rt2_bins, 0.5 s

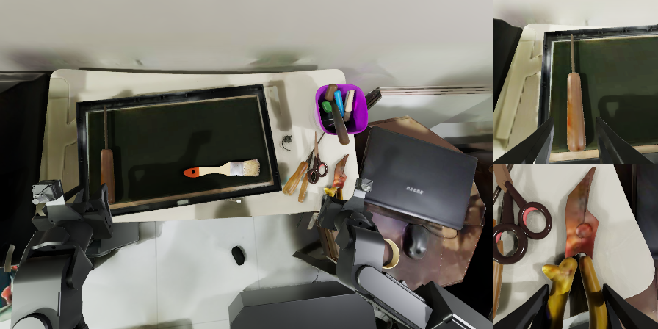R 569 12 124, 51 -14 -85, -33 -94 -4, 52. L 630 543 250, 78 -1 -63, -2 -100 0, 41. Camera 562 302 768, 18 -11 -98, -9 -99 10

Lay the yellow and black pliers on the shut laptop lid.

0 114 108 163 128 131 129 143 128 128 128 129 129 127 150
